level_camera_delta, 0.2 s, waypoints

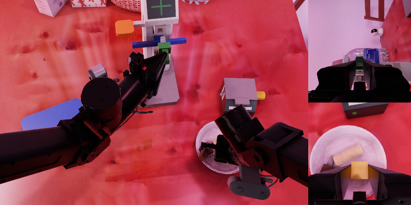R 191 684 242, 3 95 32, 98 3 -18, 30. L 19 492 377, 61 -1 79, 0 100 1, 14. Camera 711, 0 88 48, 100 0 0

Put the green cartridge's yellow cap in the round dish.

R504501498500500498470 L498502517499499500486
